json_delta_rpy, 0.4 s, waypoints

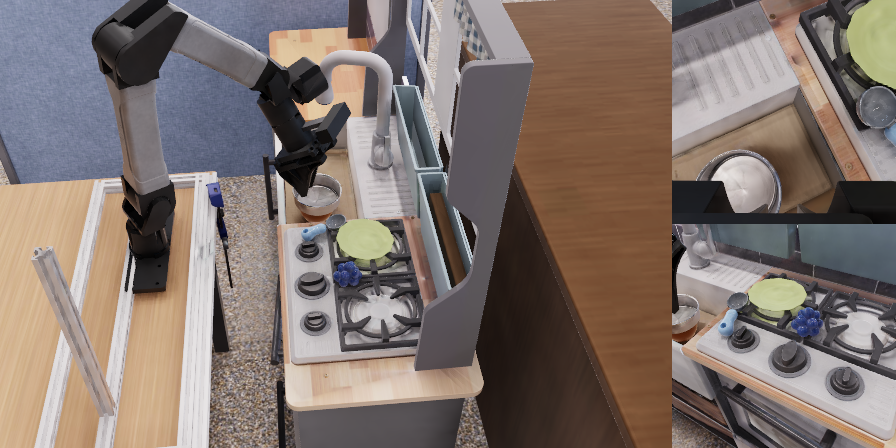R 276 123 12, 44 -24 -87, -43 -90 3, 26. Camera 250 -908 899, 6 72 -69, 100 -9 -1

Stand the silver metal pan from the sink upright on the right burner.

{"arm": {"position": {"x": 7.5, "y": 3.0, "z": -56.0}, "rotation": {"roll": 1.3, "pitch": -0.3, "yaw": 0.4}, "grip": 0.34}}
